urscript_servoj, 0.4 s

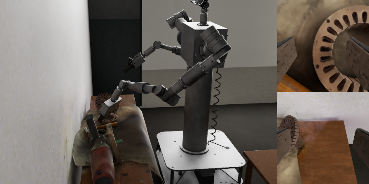R joints 61 -106 -67 -133 32 54 -11, 377 -448 250, 80 -1 -61, -2 -100 -1, 78. L joints 33 115 -39 -46 -21 52 -41, 545 -80 36, 41 -30 -86, -57 -82 1, 61. Camera 508 1774 888, -10 -93 -34, -99 10 0
servoj([1.0677, -1.8522, -1.1669, -2.3160, 0.5620, 0.9384, -0.1899]) # right
rq_move(0) # right
servoj([0.5801, 2.0112, -0.6770, -0.8082, -0.3650, 0.9123, -0.7109]) # left
rq_move(56) # left

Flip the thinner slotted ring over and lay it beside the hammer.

servoj([1.0660, -1.8478, -1.1642, -2.3121, 0.5671, 0.9353, -0.1925]) # right
rq_move(1) # right
servoj([0.5779, 2.0170, -0.6725, -0.7868, -0.3685, 0.8989, -0.7014]) # left
rq_move(60) # left
